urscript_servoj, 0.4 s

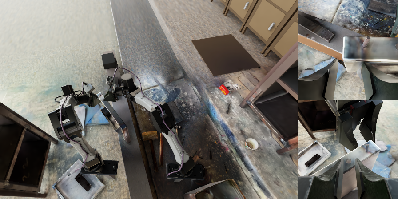R joints 40 139 115 10 -59 -7, 382 256 556, -17 98 -13, 98 16 -10, 21. L joints 29 106 70 -25 64 59, 412 323 497, 62 -68 -38, -74 -68 1, 42. Camera -157 -48 1362, 56 2 -83, 5 -100 0
servoj([0.6935, 2.4229, 1.9998, 0.1698, -1.0327, -0.1210]) # right
rq_move(192) # right
servoj([0.5138, 1.8581, 1.2214, -0.4399, 1.1210, 1.0253]) # left
rq_move(131) # left

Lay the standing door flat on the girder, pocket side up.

servoj([0.7518, 2.1581, 1.7509, 0.1090, -0.7670, -0.1252]) # right
rq_move(161) # right
servoj([0.5692, 1.8641, 1.2836, -0.6311, 1.1494, 1.1541]) # left
